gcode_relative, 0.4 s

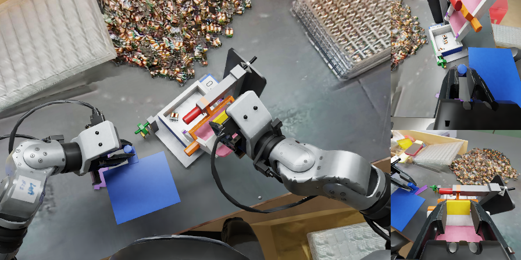R 288 -43 191, 61 58 -54, 69 -72 1, 40. L 239 133 129, 27 -68 -68, -93 -36 -1, 16. Camera 107 3 718, 28 0 -96, 2 -100 0

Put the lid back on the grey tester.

T1 G91 G1 X0.0 Y0.0 Z0.0 A0.0 B0.0 C0.0 S0.0
T2 G91 G1 X40.9 Y40.3 Z5.1 A-0.4 B0.2 C5.1 S0.0
